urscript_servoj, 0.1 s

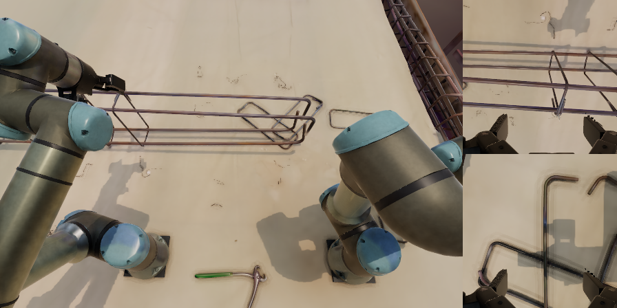R joints 22 -104 134 -122 -90 -89, 252 -614 107, 1 0 -100, -36 93 -1, 88. L joints 73 -126 112 -104 -83 -16, 379 408 418, 48 -1 -88, -2 100 -2, 87. Camera -125 33 956, 49 3 -87, 2 -100 -2
servoj([0.3866, -1.8065, 2.3429, -2.1264, -1.5697, -1.5486]) # right
rq_move(0) # right
servoj([1.2761, -2.1918, 1.9533, -1.8226, -1.4531, -0.2783]) # left
rq_move(1) # left

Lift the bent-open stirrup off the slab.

servoj([0.3099, -1.6705, 2.4656, -2.3752, -1.5665, -1.6359]) # right
